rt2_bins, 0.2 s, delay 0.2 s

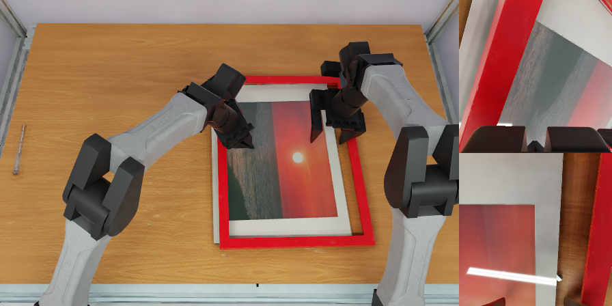R 414 -247 19, 5 17 -98, 3 -98 -17, 73. L 395 -59 26, 19 -42 -89, 38 -80 46, 0. Camera 18 5 843, 40 -1 -92, 0 -100 2

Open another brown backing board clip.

0 135 130 128 128 128 127 0 128 128 129 128 128 128 255
